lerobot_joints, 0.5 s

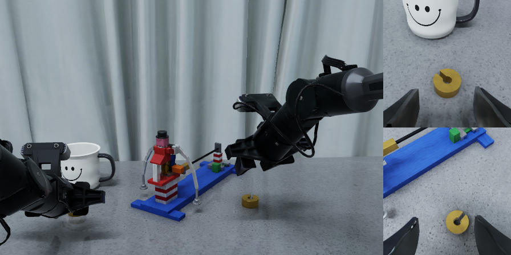R joints 22 96 -76 2 29 2, 437 -106 94, 64 27 -72, 36 -93 -4, 51. L joints -14 84 -37 -37 -16 27, 395 234 44, 86 -4 -51, -3 -100 3, 51. Camera -287 31 369, 96 -3 -27, -3 -100 0
{"right_j1.pos": 22.5, "right_j2.pos": 96.5, "right_j3.pos": -75.9, "right_j4.pos": 1.5, "right_j5.pos": 28.8, "right_j6.pos": 2.0, "right_grip.pos": 51, "left_j1.pos": -14.3, "left_j2.pos": 84.2, "left_j3.pos": -36.6, "left_j4.pos": -37.0, "left_j5.pos": -15.9, "left_j6.pos": 27.4, "left_grip.pos": 51}

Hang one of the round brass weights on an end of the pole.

{"right_j1.pos": 21.9, "right_j2.pos": 97.1, "right_j3.pos": -70.7, "right_j4.pos": -1.4, "right_j5.pos": 27.2, "right_j6.pos": 3.6, "right_grip.pos": 52, "left_j1.pos": -14.8, "left_j2.pos": 83.3, "left_j3.pos": -35.9, "left_j4.pos": -36.1, "left_j5.pos": -16.6, "left_j6.pos": 28.1, "left_grip.pos": 52}
